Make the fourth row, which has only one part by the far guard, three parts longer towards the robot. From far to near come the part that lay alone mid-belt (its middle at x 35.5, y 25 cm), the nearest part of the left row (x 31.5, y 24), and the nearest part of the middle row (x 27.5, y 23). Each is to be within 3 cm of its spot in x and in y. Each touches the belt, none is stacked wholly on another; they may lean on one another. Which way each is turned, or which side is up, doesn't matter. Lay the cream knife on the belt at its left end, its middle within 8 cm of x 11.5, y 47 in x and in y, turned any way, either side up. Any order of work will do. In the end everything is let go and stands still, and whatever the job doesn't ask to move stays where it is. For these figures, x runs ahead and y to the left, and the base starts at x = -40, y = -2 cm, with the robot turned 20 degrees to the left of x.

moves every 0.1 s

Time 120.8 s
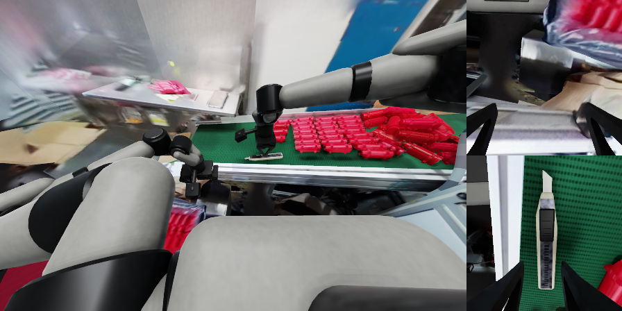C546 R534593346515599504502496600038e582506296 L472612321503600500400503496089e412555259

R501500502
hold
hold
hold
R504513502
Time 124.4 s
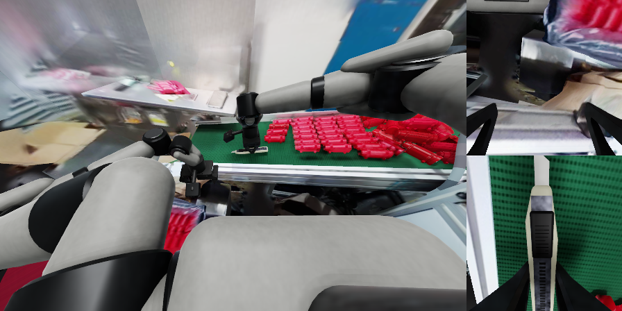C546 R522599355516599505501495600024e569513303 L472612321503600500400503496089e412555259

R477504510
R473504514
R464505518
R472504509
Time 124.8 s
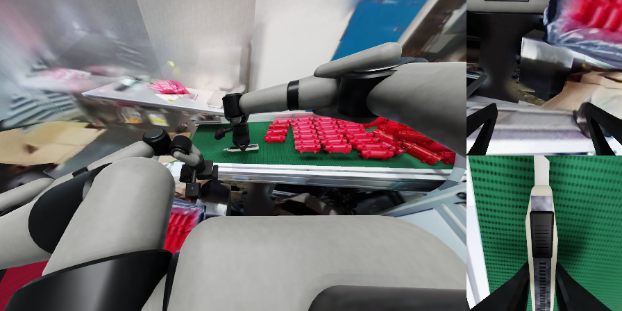C546 R512601360517598505502495600024e558517306 L472612321503600500400503496089e412555259

R473504509
R472504514
R465505518
R472504508
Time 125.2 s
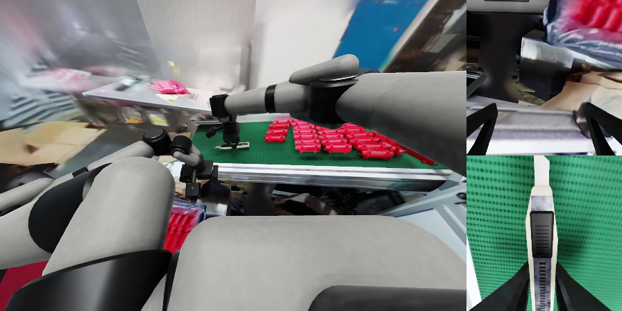C546 R502602365517598505502495600024e546520306 L472612321503600500400503496089e412555259

R472505508
R471506514
R469507515
R476513504
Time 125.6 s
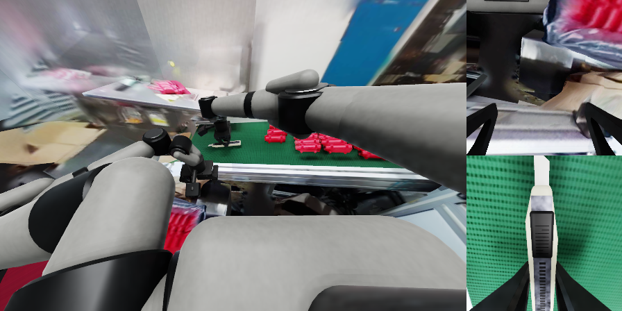C546 R492604370517598505502494600024e533524304 L472612321503600500400503496089e412555259

R487518500
R498515501
R502509503
R501503503501500500521
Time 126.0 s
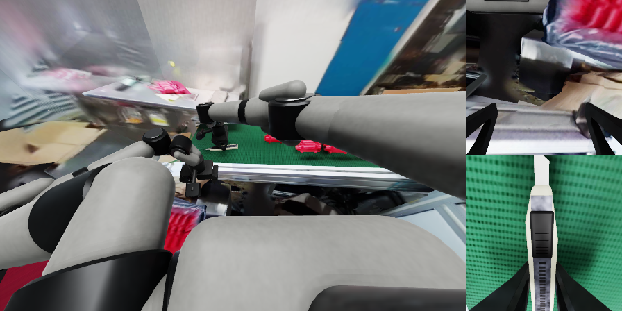C546 R491609369516599503502496600027e530528304 L472612321503600500400503496089e412555259

R501501504502500500521
R501501504502499500515
R500501503
R501501504
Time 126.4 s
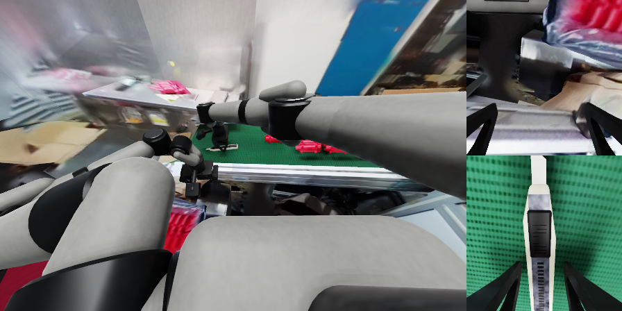C546 R491609370516599504502496600043e530528304 L472612321503600500400503496089e412555259

R501500503
R500500502
R499492501
R498483500
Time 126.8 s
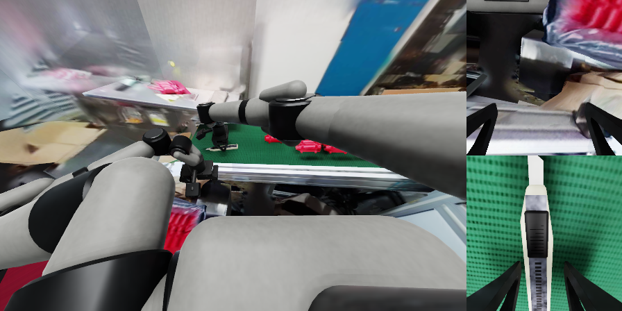C546 R490608371516599505501495600043e530527304 L472612321503600500400503496089e412555259

R496472498
R495465497
R496468498
R497474498
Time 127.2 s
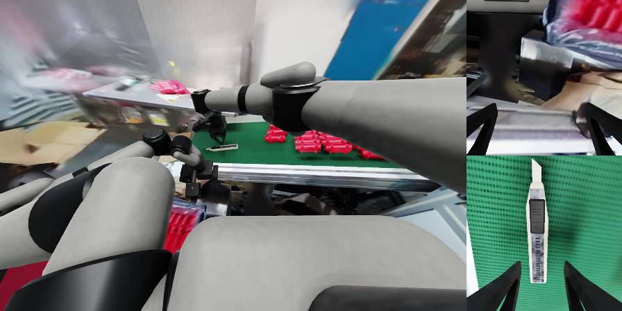C546 R489598370516599506500494600043e530521303 L472612321503600500400503496089e412555259

R498486498
R499494498
R500498498
R500499497
R500499497
R500499498
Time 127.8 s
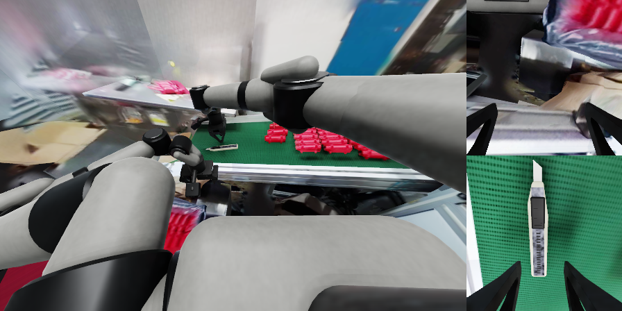C546 R488595370516599506501494600043e530519302 L472612321503600500400503496089e412555259

hold
hold
hold
hold
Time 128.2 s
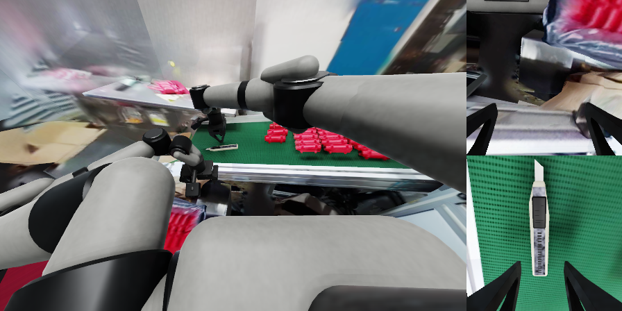C546 R488595370516599505501495600043e530519302 L472612321503600500400503496089e412555259

hold
hold
hold
hold
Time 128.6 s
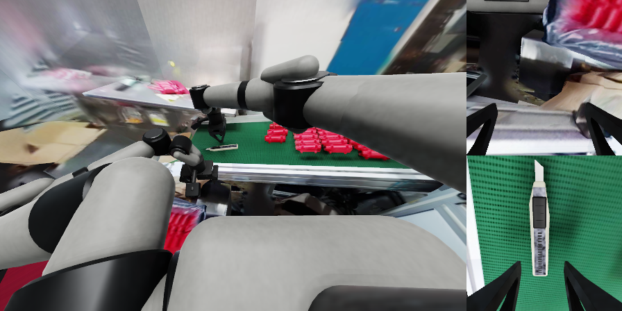C546 R488595370516599505501495600043e530519302 L472612321503600500400503496089e412555259

hold
hold
hold
hold
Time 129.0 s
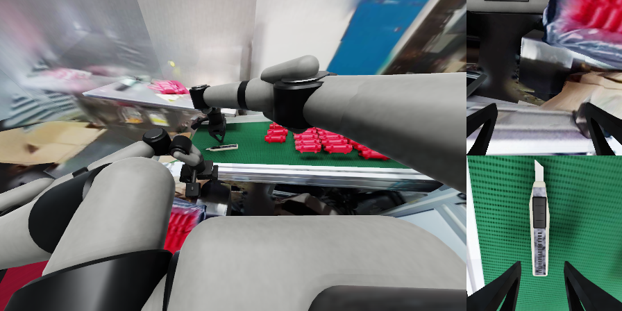C546 R488595370516599505501495600043e530519302 L472612321503600500400503496089e412555259

hold
hold
hold
hold
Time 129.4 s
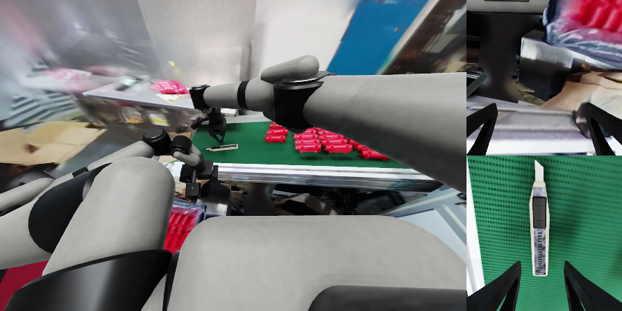C546 R488595370516599505501495600043e530519302 L472612321503600500400503496089e412555259

done
